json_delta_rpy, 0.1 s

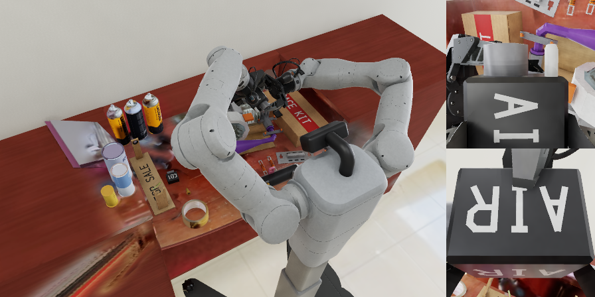R 423 -20 319, -15 99 2, 92 13 37, 78. L 408 -12 352, 21 -55 -81, 9 83 -54, 60. Camera -363 525 1178, 57 -31 -76, -48 -88 0

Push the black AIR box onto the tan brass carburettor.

{"right": {"position": {"x": 0.0, "y": 0.4, "z": -0.4}, "rotation": {"roll": -0.1, "pitch": -0.4, "yaw": -0.2}, "grip": 0.46}, "left": {"grip": 0.23}}
